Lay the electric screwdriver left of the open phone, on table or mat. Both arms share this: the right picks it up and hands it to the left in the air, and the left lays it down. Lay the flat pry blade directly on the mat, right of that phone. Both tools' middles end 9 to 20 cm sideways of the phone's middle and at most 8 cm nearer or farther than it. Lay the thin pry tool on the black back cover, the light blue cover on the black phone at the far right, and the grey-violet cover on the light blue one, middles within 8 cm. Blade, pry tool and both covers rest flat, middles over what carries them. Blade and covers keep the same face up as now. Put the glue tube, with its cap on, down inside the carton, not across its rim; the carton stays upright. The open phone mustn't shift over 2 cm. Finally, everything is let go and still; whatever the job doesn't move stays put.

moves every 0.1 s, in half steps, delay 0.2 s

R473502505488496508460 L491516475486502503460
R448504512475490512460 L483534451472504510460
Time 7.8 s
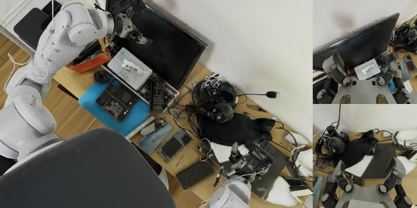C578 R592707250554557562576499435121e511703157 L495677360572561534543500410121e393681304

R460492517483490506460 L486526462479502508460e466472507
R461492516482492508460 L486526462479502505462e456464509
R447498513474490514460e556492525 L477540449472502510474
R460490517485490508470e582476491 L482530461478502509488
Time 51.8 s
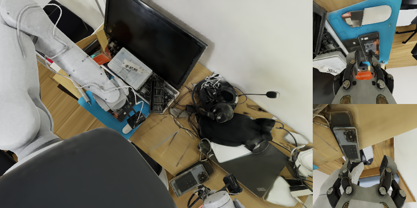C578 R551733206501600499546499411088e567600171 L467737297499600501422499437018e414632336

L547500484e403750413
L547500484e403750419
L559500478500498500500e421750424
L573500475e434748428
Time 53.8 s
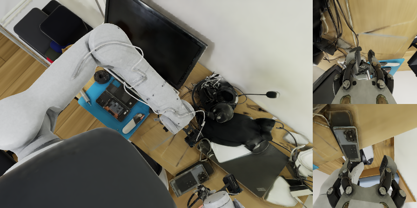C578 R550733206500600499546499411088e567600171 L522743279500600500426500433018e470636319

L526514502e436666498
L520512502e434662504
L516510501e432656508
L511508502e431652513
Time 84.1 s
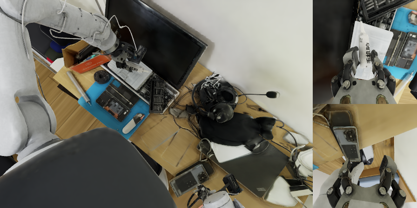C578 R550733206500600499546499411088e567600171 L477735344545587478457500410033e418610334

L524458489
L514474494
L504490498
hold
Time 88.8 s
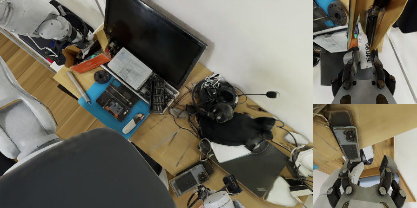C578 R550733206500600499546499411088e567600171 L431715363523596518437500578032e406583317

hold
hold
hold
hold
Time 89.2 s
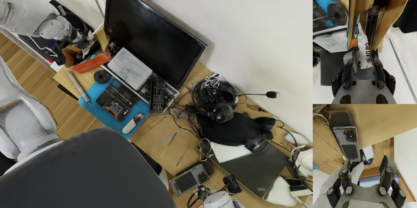C578 R550733206500600499546499411088e567600171 L431715363523596519437500578032e406584318

L500522500
L500544500
L501534496
L500528497
L500530500
L498530496
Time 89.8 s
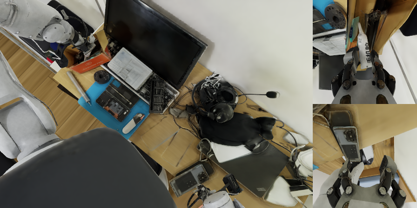C578 R550733206500600499546499411088e567600171 L431721363523596518437500577032e405588321

L500516497
L499514499
L497514500
L497514497
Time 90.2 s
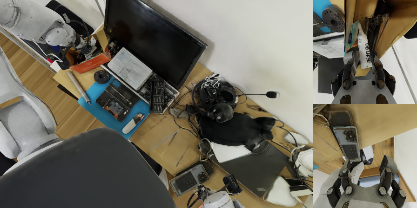C578 R550733206500600499546499411088e567600171 L430726363523596519437500577032e404592323

L499512499
L500510500
L500510500
L500510500
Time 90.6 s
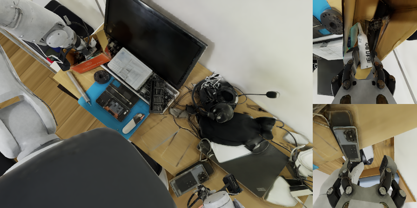C578 R550733206500600499546499411088e567600171 L430728362523596518437500577032e403594324

L499508499
L500504500500500500514e510502504
L500502500500500500510e511498502
L501500499500502500506
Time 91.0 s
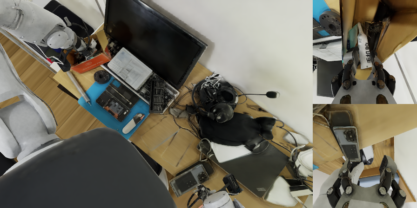C578 R550733206500600499546499411088e567600171 L430730362523596519436500577035e403595325

hold
hold
hold
hold
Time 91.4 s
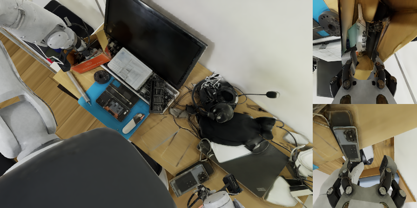C578 R550733206500600499546499411088e567600171 L430730362523596519437500578041e404595325

hold
hold
hold
L496476499
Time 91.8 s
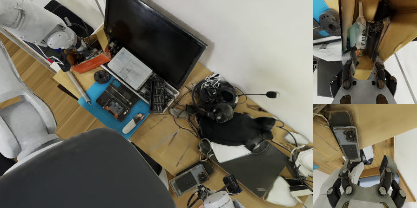C578 R550733206500600499546499411088e567600171 L430730362523596518437500578041e405593324

L493450496
L492434500
L490430499
L487416496
L484402494
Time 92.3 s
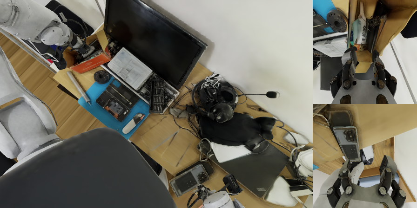C578 R550733206500600499546499411088e567600171 L428720361523596518437501578041e407586320

L489438500
L494480503
hold
hold
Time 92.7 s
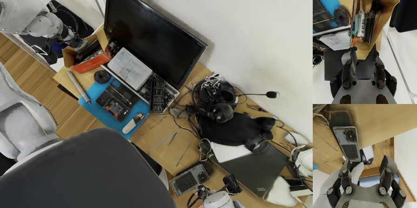C578 R550733206500600499546499411088e567600171 L426706360523596518437500578041e409576311

hold
hold
hold
hold
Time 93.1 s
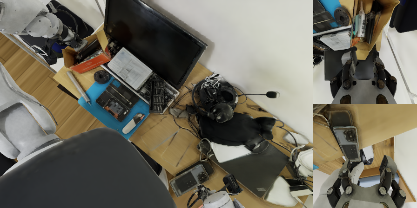C578 R550733206500600499546499411088e567600171 L426706360523596518437500578041e409576311

hold
hold
hold
hold
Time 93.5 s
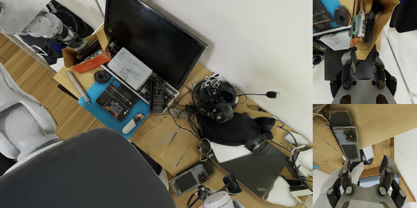C578 R550733206500600499546499411088e567600171 L426706360523596518437500578041e409576311

hold
hold
hold
hold
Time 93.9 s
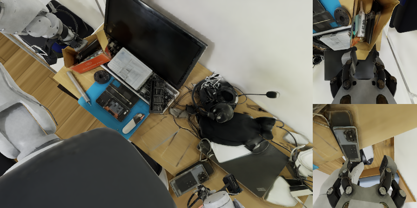C578 R550733206500600499546499411088e567600171 L426706360523596518437500578041e409576311

done
